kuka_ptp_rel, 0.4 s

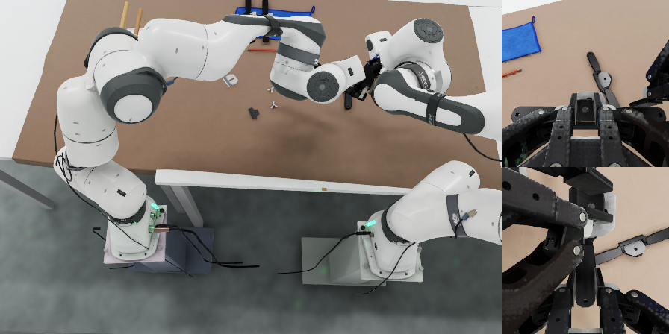R joints 42 -38 -23 -159 -11 138 -39, 367 -260 150, 17 20 -96, 92 -38 9, 24. L joints -34 19 -38 -107 69 138 -87, 401 -192 175, 64 -25 -72, -38 -93 -2, 23. Camera -299 25 1114, 37 2 -93, 7 -100 1

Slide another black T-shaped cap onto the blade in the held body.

R: GRIP(0.0)
L: PTP_REL {A1 -0.03, A2 -0.02, A3 0.05, A4 -0.04, A5 -0.02, A6 0.10, A7 0.00}
L: GRIP(0.0)
